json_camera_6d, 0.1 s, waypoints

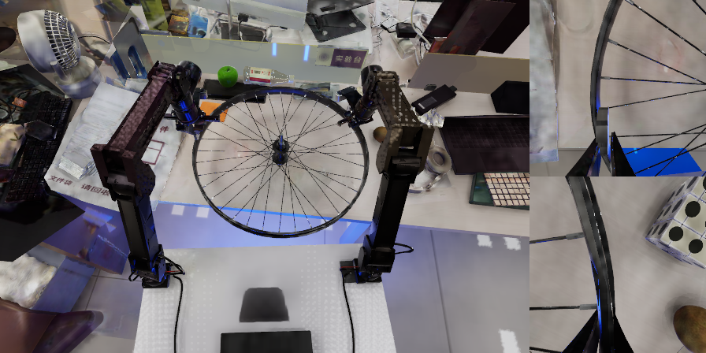R 299 -172 1015, -8 31 95, 89 -40 21, 10. L -210 -135 901, 2 37 93, 100 7 -4, 8. Camera 896, -1 -47 -88
{"right": {"position": [0.299, -0.172, 1.015], "rotation": [-0.443, -0.861, 0.248, 0.893, -0.400, 0.207], "gripper": 0.010}, "left": {"position": [-0.210, -0.135, 0.901], "rotation": [0.080, -0.927, 0.367, 0.997, 0.068, -0.044], "gripper": 0.008}}

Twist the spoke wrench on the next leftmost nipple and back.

{"right": {"position": [0.294, -0.180, 1.020], "rotation": [-0.469, -0.852, 0.233, 0.878, -0.422, 0.226], "gripper": 0.000}, "left": {"position": [-0.208, -0.136, 0.902], "rotation": [0.075, -0.927, 0.368, 0.997, 0.064, -0.042], "gripper": 0.000}}
